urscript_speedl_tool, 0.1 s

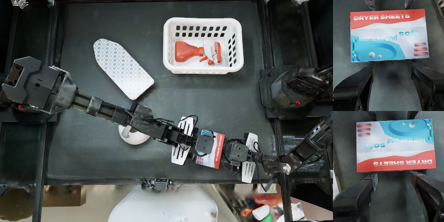R 201 774 9, -59 80 14, 23 0 97, 48. L 101 779 38, 56 82 -15, -24 -1 -97, 51. Camera 806, 0 98 20, 100 0 0

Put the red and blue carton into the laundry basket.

speedl(in_tool([0.001, -0.002, 0.004, 0.00, 0.00, 0.00]), a=5) # right
rq_move(56) # right
speedl(in_tool([-0.006, 0.001, 0.008, 0.00, 0.00, 0.00]), a=5) # left
rq_move(51) # left
